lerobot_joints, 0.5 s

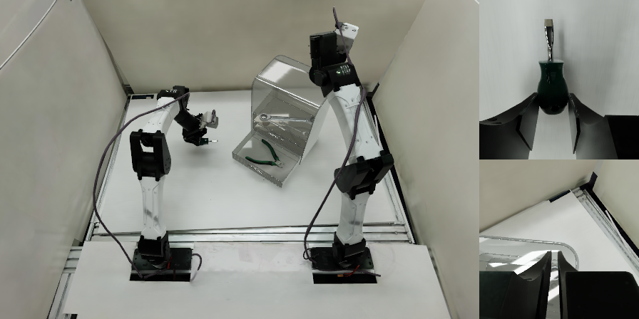R joints 15 116 139 -53 42 22, 511 -269 376, 79 -48 -37, -52 -86 0, 7. L joints -6 137 124 -74 29 82, 464 208 72, 0 -49 -87, -100 -3 1, 33. Camera -184 13 956, 53 2 -85, 0 -100 -3
{"right_j1.pos": 15.0, "right_j2.pos": 116.5, "right_j3.pos": 138.9, "right_j4.pos": -53.5, "right_j5.pos": 42.1, "right_j6.pos": 22.0, "right_grip.pos": 8, "left_j1.pos": -5.6, "left_j2.pos": 136.9, "left_j3.pos": 123.5, "left_j4.pos": -74.1, "left_j5.pos": 29.5, "left_j6.pos": 82.2, "left_grip.pos": 37}

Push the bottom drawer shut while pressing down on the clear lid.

{"right_j1.pos": 15.0, "right_j2.pos": 116.5, "right_j3.pos": 138.9, "right_j4.pos": -53.5, "right_j5.pos": 42.1, "right_j6.pos": 22.0, "right_grip.pos": 7, "left_j1.pos": -5.6, "left_j2.pos": 135.3, "left_j3.pos": 122.9, "left_j4.pos": -73.7, "left_j5.pos": 28.9, "left_j6.pos": 81.9, "left_grip.pos": 0}
